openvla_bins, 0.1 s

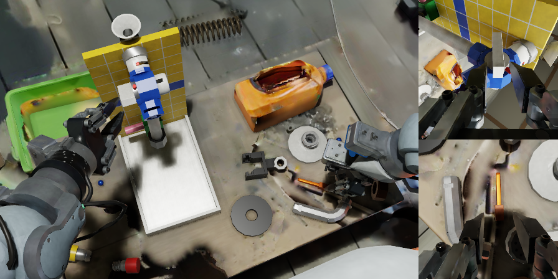R 239 83 969, -27 27 92, 30 -89 35, 32. L -141 -47 747, 25 -56 79, -20 -83 -53, 24. Camera 984, 0 -38 -92

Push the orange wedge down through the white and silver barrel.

131 128 128 127 130 126 79 128 128 128 128 128 128 60
